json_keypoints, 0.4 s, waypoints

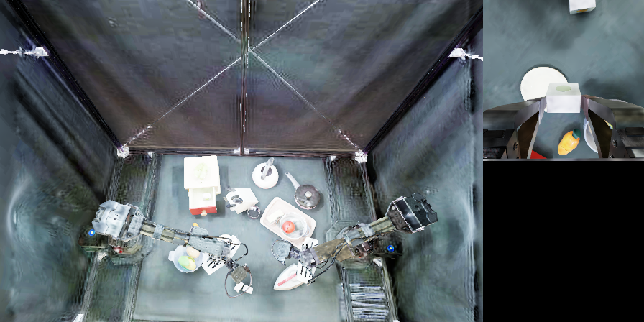R -97 -238 134, 0 0 -100, -95 31 0, 53. L -75 67 127, 2 -2 -100, -71 71 -3, 36. Camera -233 6 1242, 45 0 -89, 2 -100 1
{"right": {"points": [-97.2, -237.8, 254.5, -62.2, -249.4, 134.6, -131.4, -227.0, 134.3]}, "left": {"points": [-77.2, 69.8, 246.8, -94.6, 86.8, 126.1, -55.3, 47.4, 127.7]}}

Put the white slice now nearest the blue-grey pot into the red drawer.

{"right": {"points": [-97.0, -237.8, 254.3, -62.2, -249.3, 134.4, -131.1, -227.0, 134.1]}, "left": {"points": [61.8, 145.6, 295.6, 61.1, 144.2, 175.2, 68.4, 125.7, 177.0]}}
